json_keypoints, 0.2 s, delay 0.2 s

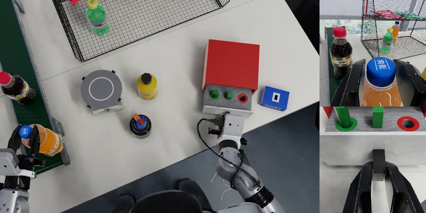R 257 -242 37, 80 -32 -50, -37 -93 1, 12. L 303 249 240, 96 -28 -9, -27 -96 11, 32. Camera 78 4 941, 28 -7 -96, -25 -97 0
{"right": {"points": [160.7, -202.9, 97.8, 262.7, -226.8, 37.2, 250.9, -256.6, 37.5]}, "left": {"points": [188.1, 282.3, 250.5, 296.0, 224.2, 242.4, 309.9, 274.1, 236.7]}}

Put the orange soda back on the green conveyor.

{"right": {"points": [160.8, -203.0, 97.8, 260.7, -232.5, 37.3, 253.3, -251.1, 37.5]}, "left": {"points": [173.1, 300.4, 244.8, 285.8, 258.8, 236.8, 291.1, 278.1, 236.8]}}
